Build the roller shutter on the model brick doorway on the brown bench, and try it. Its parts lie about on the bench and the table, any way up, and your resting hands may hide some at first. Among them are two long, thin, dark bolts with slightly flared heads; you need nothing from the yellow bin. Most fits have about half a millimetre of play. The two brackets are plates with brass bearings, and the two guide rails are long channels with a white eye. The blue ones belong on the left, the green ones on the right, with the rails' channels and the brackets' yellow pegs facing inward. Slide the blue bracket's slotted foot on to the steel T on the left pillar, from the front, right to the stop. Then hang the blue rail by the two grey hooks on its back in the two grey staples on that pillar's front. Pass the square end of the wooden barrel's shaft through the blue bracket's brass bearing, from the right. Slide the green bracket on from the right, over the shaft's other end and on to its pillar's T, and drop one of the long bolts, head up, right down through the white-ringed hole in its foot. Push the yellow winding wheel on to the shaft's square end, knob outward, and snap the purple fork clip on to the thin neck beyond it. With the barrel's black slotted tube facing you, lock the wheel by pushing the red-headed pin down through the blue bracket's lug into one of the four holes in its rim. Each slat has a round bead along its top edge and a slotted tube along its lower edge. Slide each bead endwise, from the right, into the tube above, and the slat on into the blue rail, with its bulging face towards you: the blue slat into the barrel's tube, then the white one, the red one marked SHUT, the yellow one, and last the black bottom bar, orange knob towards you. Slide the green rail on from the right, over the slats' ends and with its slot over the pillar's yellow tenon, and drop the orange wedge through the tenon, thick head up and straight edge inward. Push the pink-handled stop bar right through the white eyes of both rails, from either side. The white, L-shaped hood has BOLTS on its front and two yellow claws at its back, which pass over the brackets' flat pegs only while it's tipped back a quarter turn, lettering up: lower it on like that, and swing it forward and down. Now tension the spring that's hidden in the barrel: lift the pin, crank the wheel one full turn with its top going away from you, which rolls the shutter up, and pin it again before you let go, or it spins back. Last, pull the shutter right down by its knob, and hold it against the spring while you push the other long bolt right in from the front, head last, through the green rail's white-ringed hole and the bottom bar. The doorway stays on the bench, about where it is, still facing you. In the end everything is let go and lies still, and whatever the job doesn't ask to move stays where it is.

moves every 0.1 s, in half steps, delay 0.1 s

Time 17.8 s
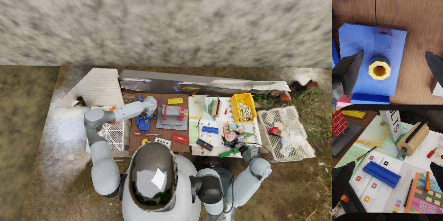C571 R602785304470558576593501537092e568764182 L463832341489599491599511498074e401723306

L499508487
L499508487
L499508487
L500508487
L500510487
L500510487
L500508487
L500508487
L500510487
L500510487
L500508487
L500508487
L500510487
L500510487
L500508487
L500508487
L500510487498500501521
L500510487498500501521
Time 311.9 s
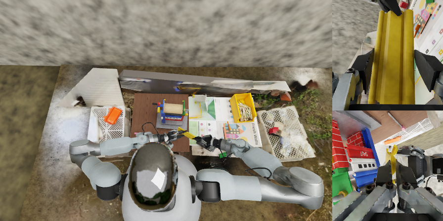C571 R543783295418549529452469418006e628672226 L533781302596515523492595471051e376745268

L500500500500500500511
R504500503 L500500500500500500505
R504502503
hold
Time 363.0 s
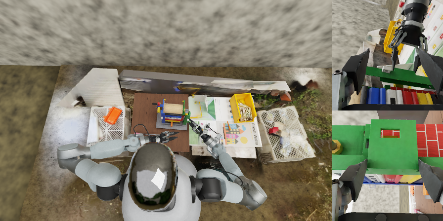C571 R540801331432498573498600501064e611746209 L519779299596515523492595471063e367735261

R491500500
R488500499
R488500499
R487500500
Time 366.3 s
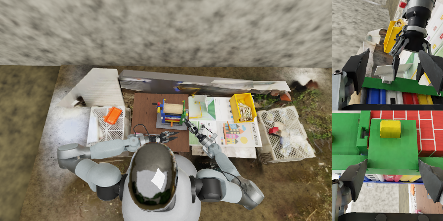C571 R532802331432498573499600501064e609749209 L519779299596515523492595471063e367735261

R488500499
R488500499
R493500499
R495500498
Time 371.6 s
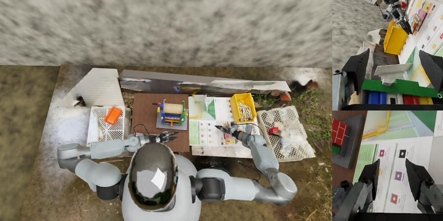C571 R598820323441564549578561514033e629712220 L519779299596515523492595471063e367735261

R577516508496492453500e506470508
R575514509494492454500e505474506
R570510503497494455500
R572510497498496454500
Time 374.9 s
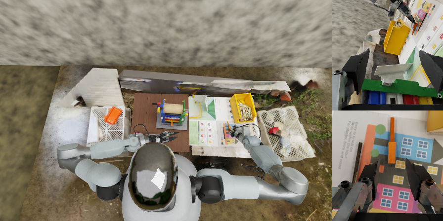C571 R628832319494587549599498514033e631696225 L519779299596515523492595471063e367735261

R501510511
R502508508
R501508506
R501508506
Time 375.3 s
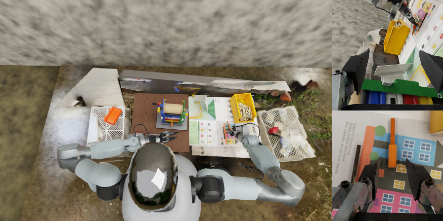C571 R627834320494587549599499514033e631702222 L519779299596515523492595471063e367735261

R501510506
R500506504
R501502502500502500467
R502500499500500500467
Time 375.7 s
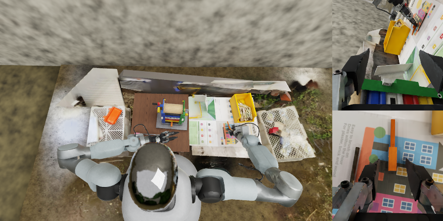C571 R627835321494587549599499514029e630705221 L519779299596515523492595471063e367735261

R500502500500500500477
R500502500500500500492
R502502499500500500492
R502500499500500500492
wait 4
R500474500501500497492
R498446501501498497492
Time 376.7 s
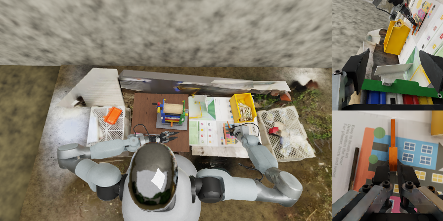C571 R628835321495587549599498513010e630703222 L519779299596515523492595471063e367735261

R484434512508484489492
R475440514512476483492
R460468505514470478492
R458486509519464474492
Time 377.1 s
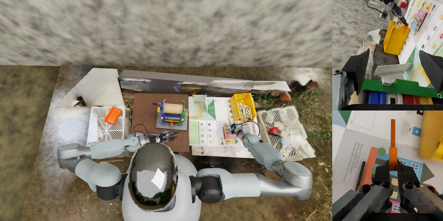C571 R626822325497583556596487524010e631685231 L519779299596515523492595471063e367735261

R451494510521464475492
R457490511524466476492
R455488512524466476492
R458488509521466475492
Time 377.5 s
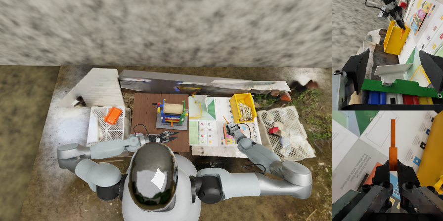C571 R619819329497574567584465542010e631685232 L519779299596515523492595471063e367735261

R457484511524466476492
R458480513526466475492
R460480508526466475492
R460478510527466477492
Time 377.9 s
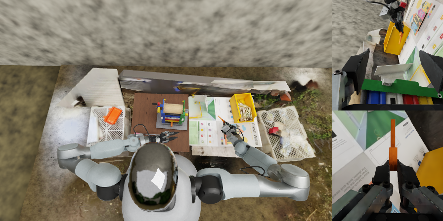C571 R610815332490560579558439554010e631690229 L519779299596515523492595471063e367735261

R464478508526466475492
R468480508526468475492
R467478509526468475492
R467476509528468474492
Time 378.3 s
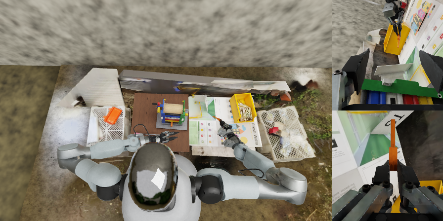C571 R601810333478548585530420552010e631695225 L519779299596515523492595471063e367735261

R468472511529468473492
R469474510528470474492
R469474510528470474492
R468474511529468473492
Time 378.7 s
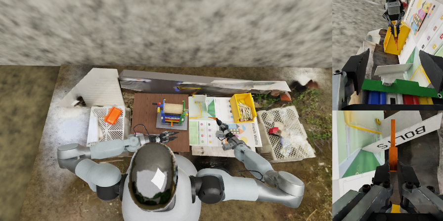C571 R593805335464536586501408539010e631701221 L519779299596515523492595471063e367735261

R469476510529468473492e493540477
R469476510530470475492
R470472512530470475492
R469474510528468476492
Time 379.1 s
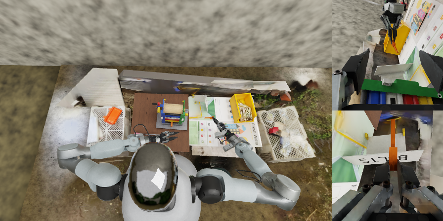C571 R586801336451528583478404519010e630708217 L519779299596515523492595471063e367735261

R468476508528468476492
R468480506530468475492
R467478509530468475492
R468478511530470475492
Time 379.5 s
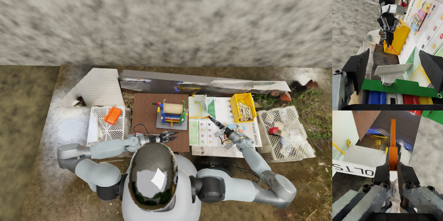C571 R577795336434522572456411487010e628714218 L519779299596515523492595471063e367735261

R468476511530470475492
R466478507530468475492
R467478509531466477492
R468478511529466477492
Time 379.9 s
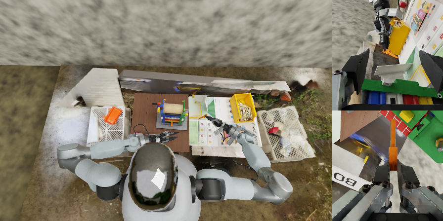C571 R569791337422522558447426457010e628719220 L519779299596515523492595471063e367735261

R468478511529468477492
R466476512531468477492
R465480510531466477492
R465478510531466477492
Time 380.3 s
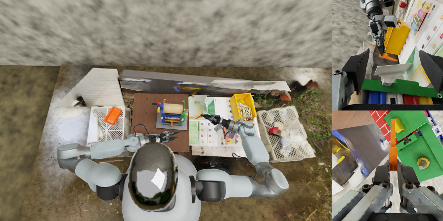C571 R562788338413527542450448431010e626724226 L519779299596515523492595471063e367735261

R466478512531466477492
R465478510529464477492
R463480511529464477492
R466480512530464479492
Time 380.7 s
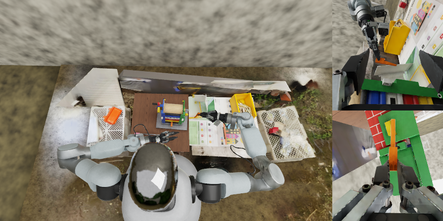C571 R555785339410536525464472411010e625727233 L519779299596515523492595471063e367735261

R463478511530464479492
R464480513529464477492
R457484511521474484492
R450490510512484492492
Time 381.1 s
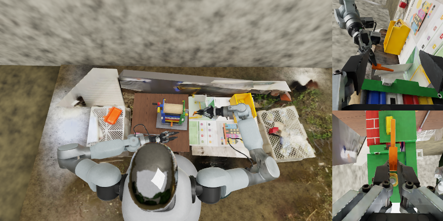C571 R549782340413547511485495401010e623730242 L519779299596515523492595471063e367735261

R457498502507490497492
R468498502504494498492e501492515
R485500501e504488509
R496498500
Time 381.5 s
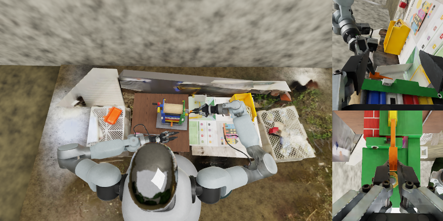C571 R542781341413549509490500401010e622731245 L519779299596515523492595471063e367735261

R498498501
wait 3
R485502505489500501492
R472502511481500502492
R476502511486498502492
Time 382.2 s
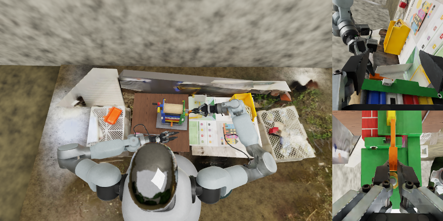C571 R541781341414550507490497401010e622731247 L519779299596515523492595471063e367735261

R486506509489500501492
R488508508488500499492e497492526
R489508505494500501492e499488521
R498508505
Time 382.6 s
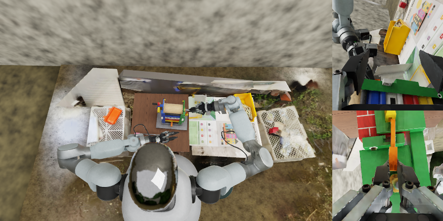C571 R536782343413549501491486401010e619732253 L519779299596515523492595471063e367735261

R502508504502500499492
R502506504504500498492
R500506500508500498492
R500506496513500499492e513482485
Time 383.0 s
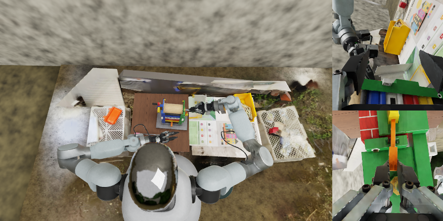C571 R536783344413549502491488401010e619731254 L519779299596515523492595471063e367735261

R502506495511500499492e514480487
R502506495510500498492
R499504494513500499492
R499504494511500499492
